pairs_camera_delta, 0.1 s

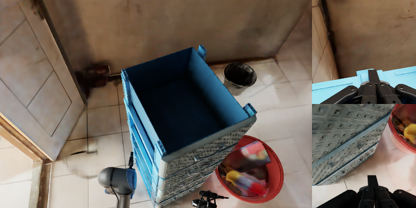R 251 522 1184, 10 10 99, 98 15 -11, 0. L -183 378 1675, 6 -91 42, 10 -41 -91, 0. Camera 1845, 3 -54 -84

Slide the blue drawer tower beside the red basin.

R: rotation rx=-0.1 ry=+0.0 rz=-0.1 grip=-1 | L: position x=+11 y=-10 z=+4 rotation rx=+0.2 ry=+0.8 rz=+1.2
